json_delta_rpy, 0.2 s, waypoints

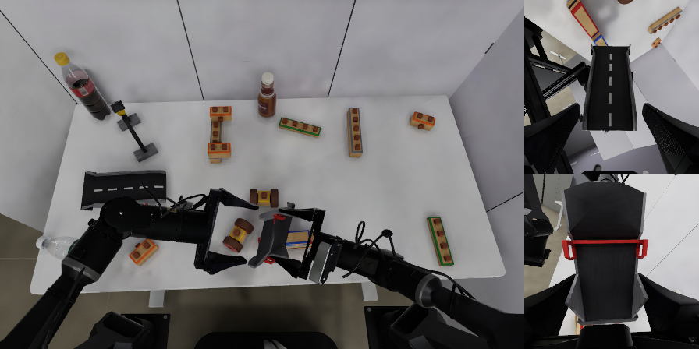R 182 -26 188, 36 93 -10, 83 -27 48, 92. L 167 44 251, -1 -90 -44, 84 -25 49, 99. Camera 2 13 852, 43 -1 -90, -2 -100 0

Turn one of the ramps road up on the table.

{"right": {"position": {"x": 0.3, "y": -0.5, "z": 0.8}, "rotation": {"roll": 0.1, "pitch": -0.4, "yaw": -0.1}, "grip": 0.80}, "left": {"position": {"x": 0.3, "y": -5.8, "z": -6.6}, "rotation": {"roll": 0.0, "pitch": 0.1, "yaw": 0.2}, "grip": 1.00}}
